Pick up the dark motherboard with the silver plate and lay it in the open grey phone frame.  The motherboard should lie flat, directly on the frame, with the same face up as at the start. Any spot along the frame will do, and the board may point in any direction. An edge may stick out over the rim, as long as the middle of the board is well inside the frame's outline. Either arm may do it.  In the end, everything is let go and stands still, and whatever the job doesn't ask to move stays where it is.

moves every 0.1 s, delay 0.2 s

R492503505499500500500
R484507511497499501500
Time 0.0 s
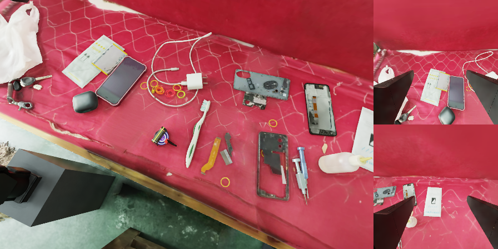C571 R627551262528566569593499463086 L439552336526567570593503463087

R468513522495499502500
R457519530493499503500
R451523533492498503500
R453524532492498503500
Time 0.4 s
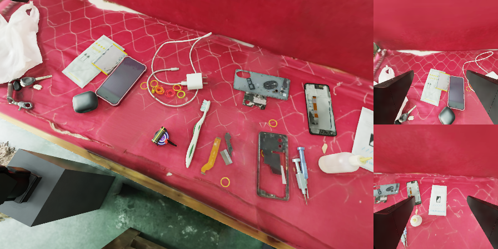C571 R618555268526570566594498465086 L438552336526567570593503463087

R453525532492498503500
R453527531492498503500
R454530531493499504500
R454531531493499503500
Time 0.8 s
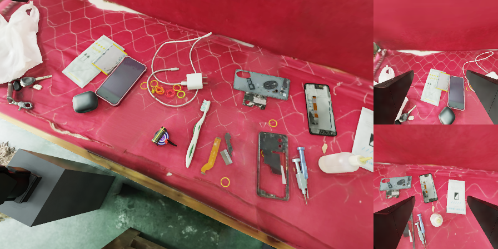C571 R598566281522579558595497468086 L438552336526567570593503463087

R455534530492498503500
R457535529492498503500
R458537528492498503500
R458539528492498504500
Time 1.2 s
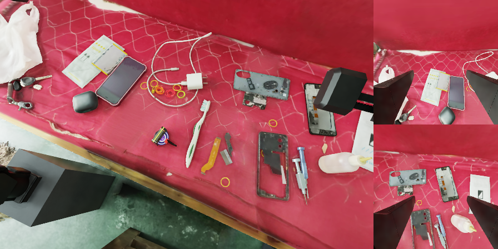C571 R580579292518585549596496471086 L438552336526567570593503463087

R460541527492498504500
R460542527492498504500
R467537522493499503500
R475531517495499502500
